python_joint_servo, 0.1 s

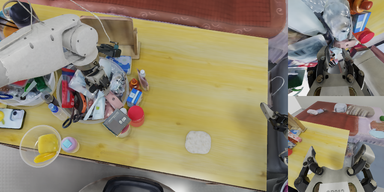R joints -107 -58 119 -127 -43 -16 48, 456 -342 237, 92 26 -29, 28 -96 1, 126. L joints -2 -56 26 -73 -33 3 -71, 438 191 109, -21 -20 -96, -36 -89 27, 39. Camera 172 2 890, 33 6 -94, 17 -98 0
right.servo_j([-1.861, -1.018, 2.068, -2.208, -0.758, -0.280, 0.844])
right.gripper.move(0.126)
left.servo_j([-0.043, -0.980, 0.462, -1.275, -0.573, 0.045, -1.233])
left.gripper.move(0.039)

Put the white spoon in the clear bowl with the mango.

left.gripper.move(0.034)
